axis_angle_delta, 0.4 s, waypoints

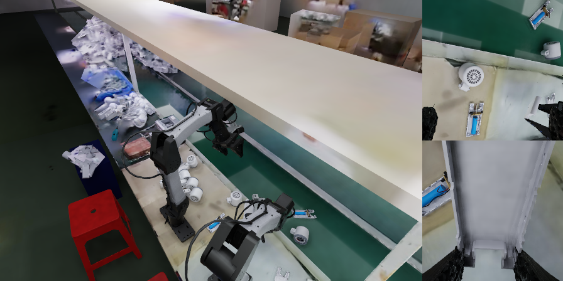R 200 -48 100, 6 56 -82, 84 -47 -27, 40. L 293 171 267, 30 -37 -88, 15 -89 42, 89. Camera -238 -383 931, 47 63 -61, 80 -60 0

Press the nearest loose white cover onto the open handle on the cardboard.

right position: 6.3 0.9 2.5; rotation: 0.60 -0.79 0.13 27.6; gripper: 0.0
left position: 1.4 -4.8 -2.0; rotation: -0.84 0.48 0.23 23.9; gripper: 8.8
